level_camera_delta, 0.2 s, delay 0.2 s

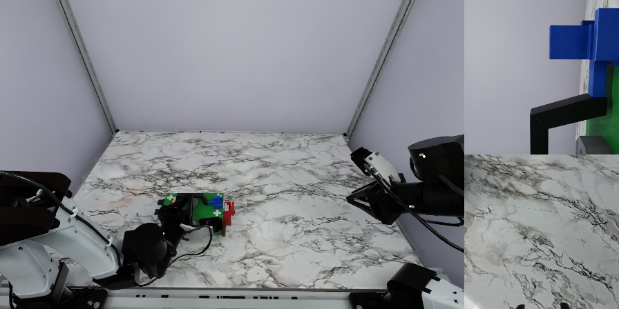R 287 406 333, -43 70 58, 81 1 59, 21. L -110 485 387, 26 -1 96, 4 100 0, 9. Camera 643, 1 65 76, 100 -1 0

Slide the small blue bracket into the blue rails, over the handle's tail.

R500500500500500500501 L492520496499500505491
